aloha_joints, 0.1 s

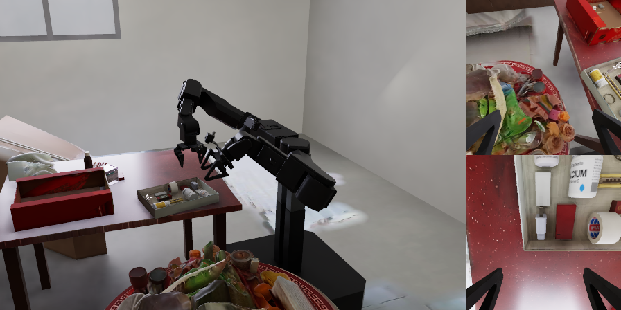R joints -121 33 116 -110 -103 31 72, 457 -111 138, 0 0 -100, 98 18 0, 88. L joints 94 -72 -66 132 85 50 -69, 511 291 256, 78 -14 -61, -17 -98 0, 99. Torso joints 204. Base. Camera 901 1557 803, -34 -88 -34, -93 36 0
[1.640, -1.250, -1.144, 2.311, 1.491, 0.876, -1.211, 0.99, -2.113, 0.579, 2.022, -1.919, -1.799, 0.544, 1.261, 0.88, 0.204, 0.000, 0.000, 0.000]

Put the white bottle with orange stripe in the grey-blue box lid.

done
